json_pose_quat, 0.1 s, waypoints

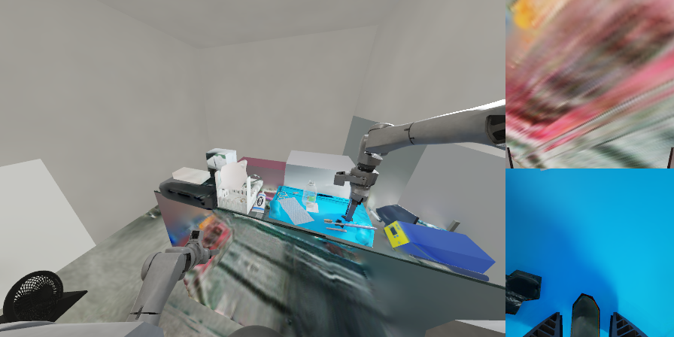R 405 -420 17, 1 0 -100, 84 -54 1, 36. L 391 259 -203, 65 0 -76, 0 -100 0, 119. Base. Camera -111 24 490, 91 0 -41, 0 -100 0
{"right": {"position": [0.405, -0.420, 0.017], "rotation": [0.003, 0.878, 0.478, 0.002], "gripper": 0.036}, "left": {"position": [0.391, 0.259, -0.203], "rotation": [0.002, -0.937, 0.000, -0.348], "gripper": 0.119}, "base": [0.000, 0.000, 0.000]}

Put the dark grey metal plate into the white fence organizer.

{"right": {"position": [0.408, -0.420, 0.018], "rotation": [0.009, 0.878, 0.478, 0.006], "gripper": 0.030}, "left": {"position": [0.391, 0.259, -0.204], "rotation": [0.004, -0.937, 0.000, -0.350]}}
